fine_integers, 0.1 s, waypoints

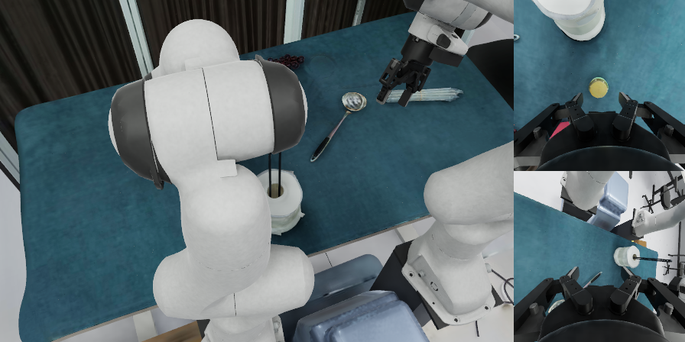R 329 -250 230, -30 49 -82, -11 84 54, 85. L 431 184 115, 0 1 -100, -35 94 1, 72. Camera -256 300 1055, 52 -18 -84, -34 -94 0
32910,-24960,22958,2793,-27614,-7821,8494,43098,18361,11519,5549,-30902,-187,7179

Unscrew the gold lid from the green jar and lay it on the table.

33256,-24834,22292,668,-26762,-8558,8494,43671,18147,11010,5500,-30921,-26,7200
